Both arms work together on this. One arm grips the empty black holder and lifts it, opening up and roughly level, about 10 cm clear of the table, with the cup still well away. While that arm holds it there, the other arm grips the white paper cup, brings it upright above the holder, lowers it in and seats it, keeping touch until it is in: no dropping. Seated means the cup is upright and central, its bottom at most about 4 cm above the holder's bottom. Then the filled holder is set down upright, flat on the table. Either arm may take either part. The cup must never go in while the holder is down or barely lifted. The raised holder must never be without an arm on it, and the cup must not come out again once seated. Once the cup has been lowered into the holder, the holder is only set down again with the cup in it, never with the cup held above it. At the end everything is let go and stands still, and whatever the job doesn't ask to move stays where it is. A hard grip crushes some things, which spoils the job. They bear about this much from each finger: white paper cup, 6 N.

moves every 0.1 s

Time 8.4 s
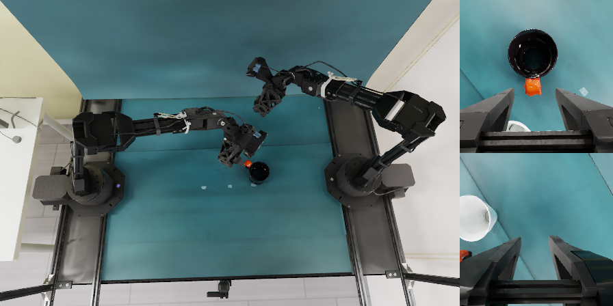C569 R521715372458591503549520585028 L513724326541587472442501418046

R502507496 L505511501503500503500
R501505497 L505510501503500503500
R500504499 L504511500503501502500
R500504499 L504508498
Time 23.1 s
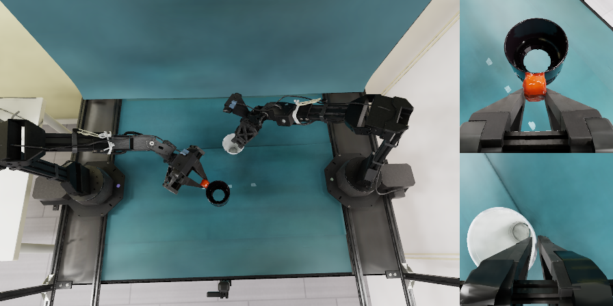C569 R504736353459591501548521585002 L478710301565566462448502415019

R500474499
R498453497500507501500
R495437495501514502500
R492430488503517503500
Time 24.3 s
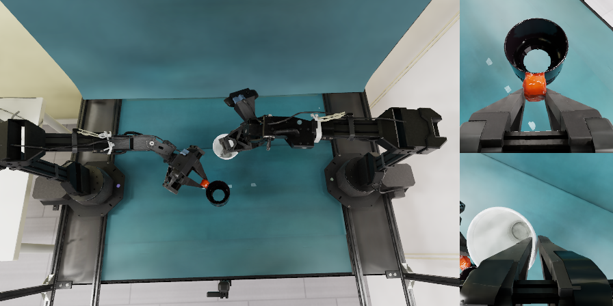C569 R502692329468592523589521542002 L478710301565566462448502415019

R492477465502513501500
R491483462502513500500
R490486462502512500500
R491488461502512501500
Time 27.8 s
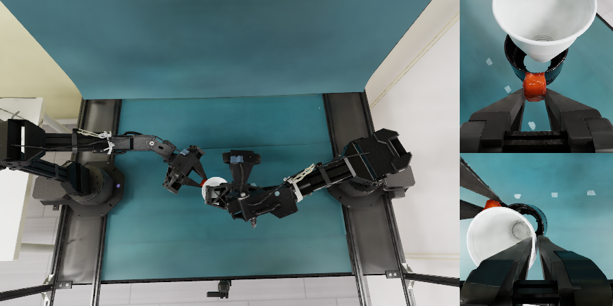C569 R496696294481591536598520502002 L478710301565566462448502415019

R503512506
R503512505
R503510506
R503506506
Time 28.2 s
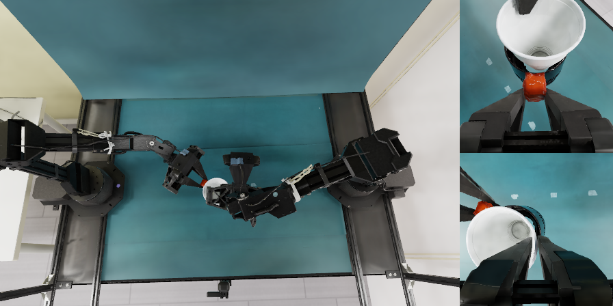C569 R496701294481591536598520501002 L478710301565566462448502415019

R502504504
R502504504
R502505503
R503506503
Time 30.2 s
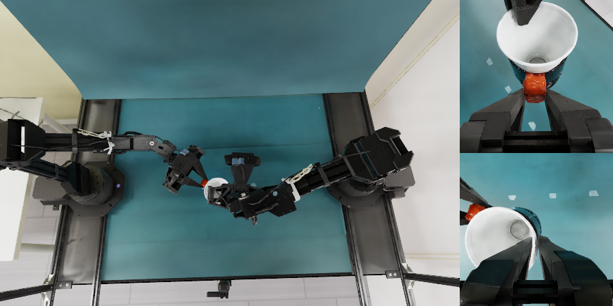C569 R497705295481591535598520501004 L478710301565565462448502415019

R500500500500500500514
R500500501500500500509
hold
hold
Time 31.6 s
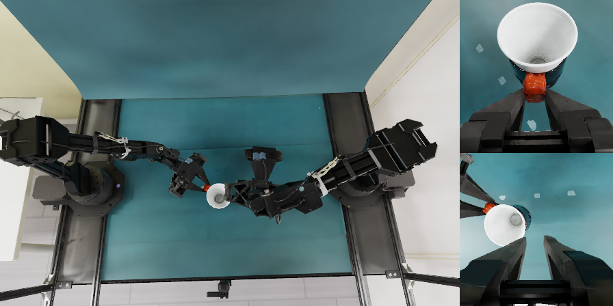C569 R510693295480591535598521500015 L479728301565565462447503415019

R518497498 L497521499
R514500499 L497515498
R514502499 L497513498
R514501498 L496513498
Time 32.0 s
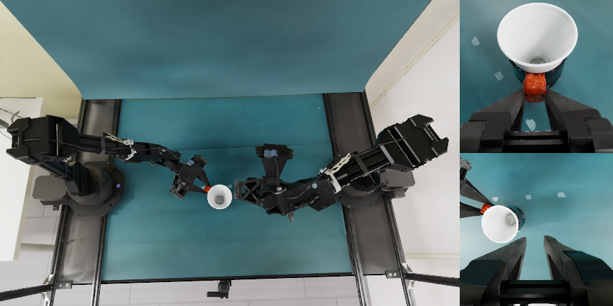C569 R515692296480591535598521499015 L479733302565565462448503415019

R512501497 L496512498
R510502498 L495511498
R508503498 L496509497
R508503498 L496508498
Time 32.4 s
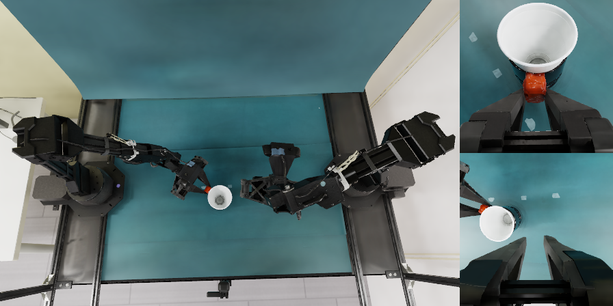C569 R519691296480591535598521499015 L479736302565566462448503414019

R508503498 L496509497
R506504498 L496508497
R503504498 L496505497
R501504497 L495504497
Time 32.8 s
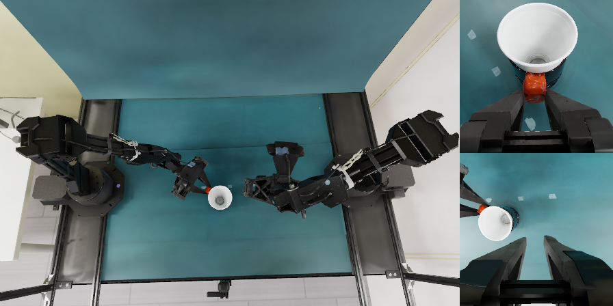C569 R521691297480591535598522500015 L479738302565566463449502414019

R500504496 L495503497
R500504496 L496502497
R500505497 L496502497
R499504497 L497501497
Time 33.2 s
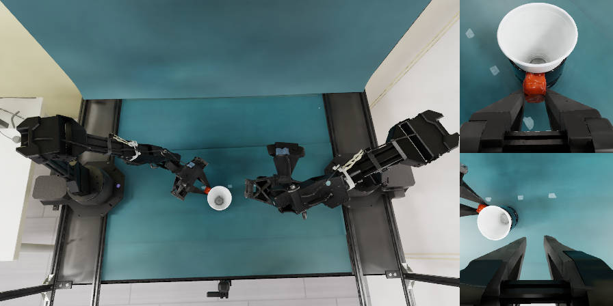C569 R521691296480591535598521500015 L479738301565566462448502414019

R499504499 L497501498
R499504499 L498501498
R499503499
hold
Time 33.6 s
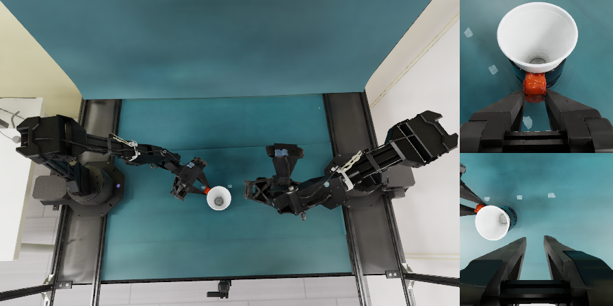C569 R521692296481592535598521500015 L478738301565566462448502414019

hold
hold
hold
L499500499500501500528
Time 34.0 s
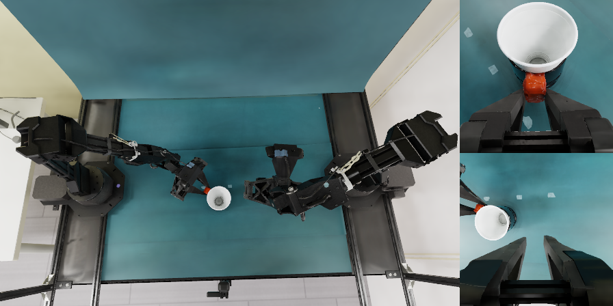C569 R521692296481592535598520500015 L478738301565566462448502415021

L500500499500501500528
L501499500500500500522
L501500500
hold
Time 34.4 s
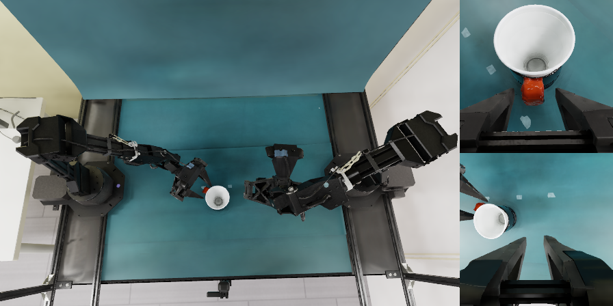C569 R521692296481592535598520500015 L478738301564566461447502415045

L501499501
hold
L496492505
L491485508
L486472511
L484463514
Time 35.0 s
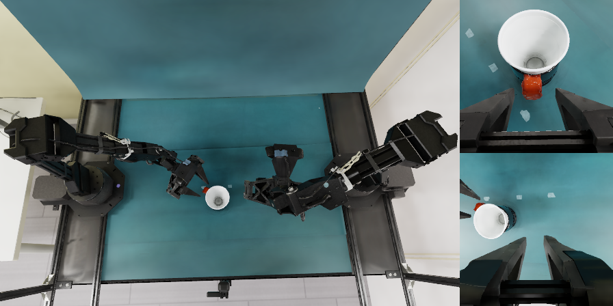C569 R521692296481592535598520500015 L475732302564566461448501415045

L486458513
L488456511
L493471508
L499485506
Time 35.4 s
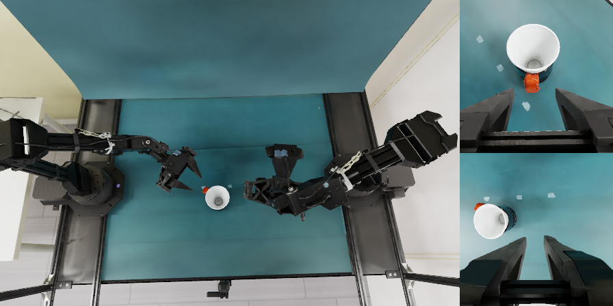C569 R521692296481591536598520500015 L470721304564566461447501415045

L503494505
L504496504
L504495504
L504495505
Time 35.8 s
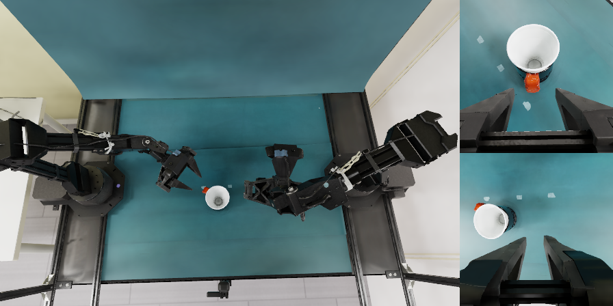C569 R521692296481591536598520500015 L470720304564566461447501415045

L503496504
L502498503
L501499502
hold
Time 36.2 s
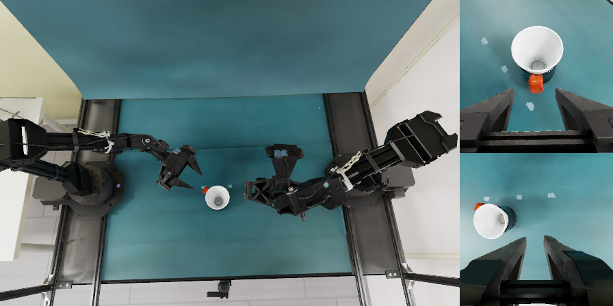C569 R521692296481591536598520500015 L471720305565566462448502415045

hold
hold
hold
hold
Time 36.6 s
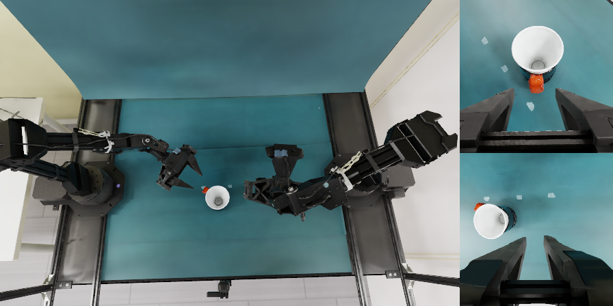C569 R521692296481591536598520500015 L471720305565566462448502415045

hold
hold
hold
hold
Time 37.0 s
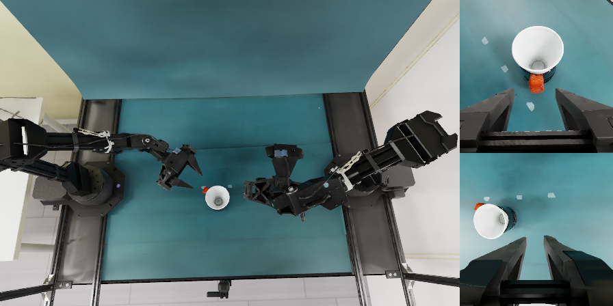C569 R521692296481591536598520500015 L471720305565566462448502415045

hold
hold
hold
hold
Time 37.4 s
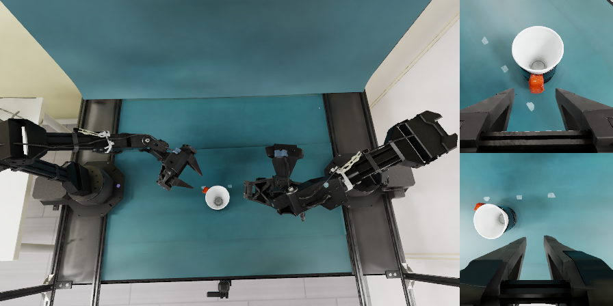C569 R521692296481591536598520500015 L471720305565566462448502415045

done
